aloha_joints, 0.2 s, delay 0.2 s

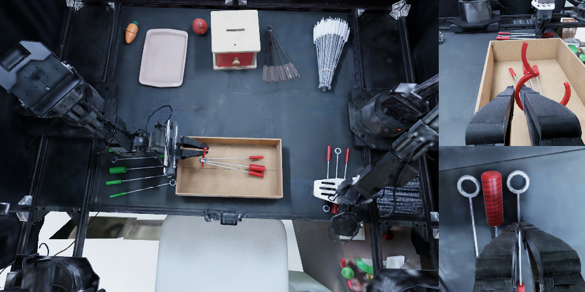R joints 54 6 40 0 43 -30, -238 -298 12, -1 0 -100, 9 100 0, 1. L joints -38 24 57 -40 -78 6, -139 75 95, 0 -100 -10, -100 0 1, 5. Camera -312 20 831, 25 2 -97, 4 -100 -1
[-0.659, 0.425, 0.989, -0.700, -1.369, 0.106, 0.07, 0.948, 0.104, 0.704, -0.007, 0.745, -0.528, 0.01]

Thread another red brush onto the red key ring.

[-0.659, 0.425, 0.989, -0.700, -1.369, 0.106, 0.00, 0.852, -0.041, 0.598, 0.004, 0.953, -0.536, 0.00]
